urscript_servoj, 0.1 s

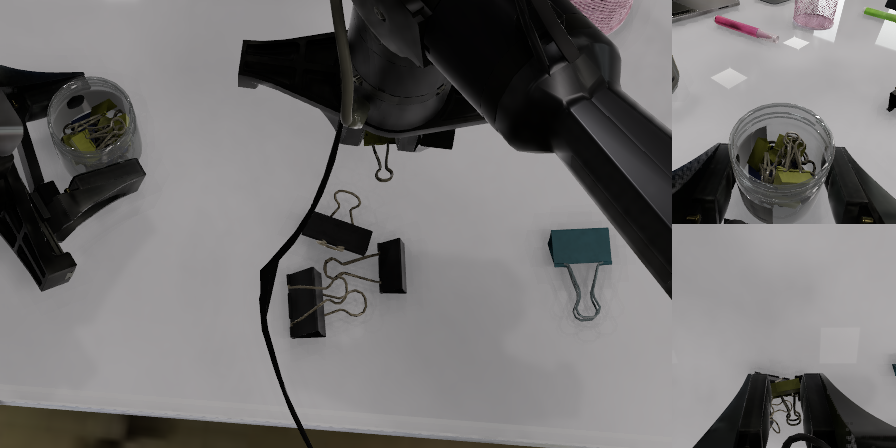R joints 35 114 -96 -2 68 45, 342 -46 97, 7 2 -100, -7 -100 -2, 17. L joints -1 121 -40 66 -57 -22, 353 126 28, 50 -76 -41, -83 -56 2, 49. Camera 10 1 853, 34 -3 -94, 5 -100 5
servoj([0.6195, 1.9867, -1.6838, -0.0401, 1.1845, 0.7789]) # right
rq_move(207) # right
servoj([-0.0261, 2.1055, -0.6997, 1.1587, -0.9966, -0.3862]) # left
rq_move(114) # left

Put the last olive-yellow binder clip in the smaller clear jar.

servoj([0.6506, 2.0189, -1.7260, 0.1307, 1.0128, 0.8984]) # right
rq_move(222) # right
rq_move(131) # left
